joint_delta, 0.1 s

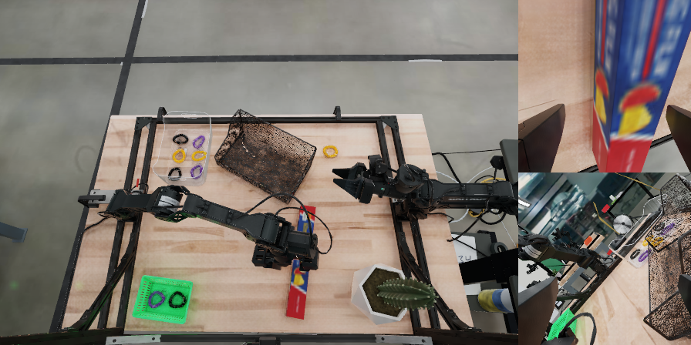R joints -8 25 1 23 5 46, 54 -203 200, 24 97 1, 68 -16 -72, 80. L joints -14 142 124 -51 14 -99, -188 -72 70, -32 -29 -90, -10 -94 34, 68. Camera -302 7 1032, 41 2 -91, 0 -100 -2

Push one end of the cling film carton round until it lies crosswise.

L500501502498500500499
